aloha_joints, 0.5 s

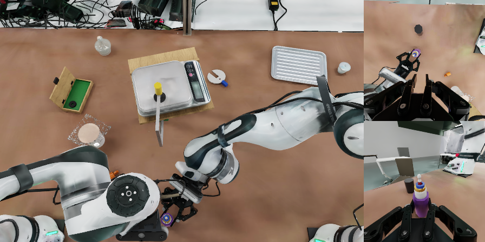R joints 17 51 48 -122 59 144 -146, 66 60 48, -75 53 -40, 58 81 -1, 41. L joints -33 -21 -45 -144 -9 129 108, 112 102 228, 13 1 -99, -4 100 1, 30. Camera 3 0 1023, 42 2 -91, 3 -100 -1
[-0.585, -0.369, -0.784, -2.508, -0.161, 2.252, 1.879, 0.34, 0.290, 0.882, 0.841, -2.135, 1.035, 2.512, -2.540, 0.46]

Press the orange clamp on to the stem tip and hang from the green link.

[-0.676, -0.530, -0.509, -2.672, -0.200, 2.240, 2.361, 0.46, 0.290, 0.882, 0.841, -2.135, 1.036, 2.512, -2.540, 0.00]
